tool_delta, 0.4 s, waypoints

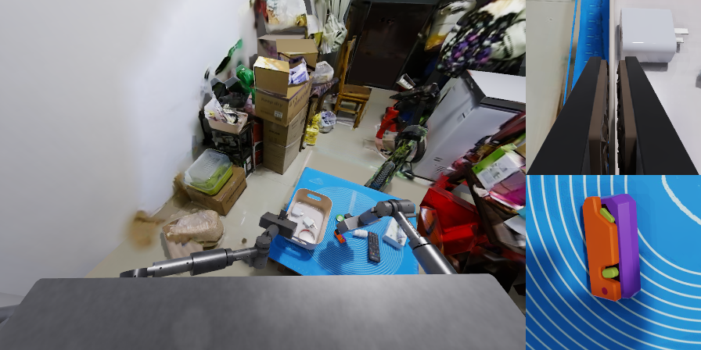R 388 817 373, -5 98 19, 96 0 28, 73. L 109 805 437, 38 64 67, 90 -7 -44, 2. Base. Camera 912, 0 75 66, 100 1 0

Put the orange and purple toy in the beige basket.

R501501504500502498495 L500501500500500500498
